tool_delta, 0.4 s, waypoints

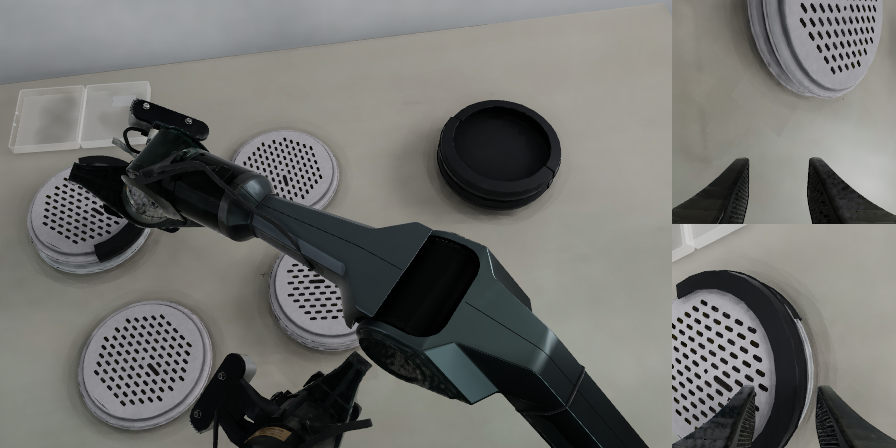R -229 633 398, -39 84 38, 89 45 -10, 34. L -2 631 168, 33 76 56, 55 -64 54, 33. Camera 709, 0 86 51, 100 0 0

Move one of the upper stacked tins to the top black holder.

R593622464474502542501 L534554538494474522501
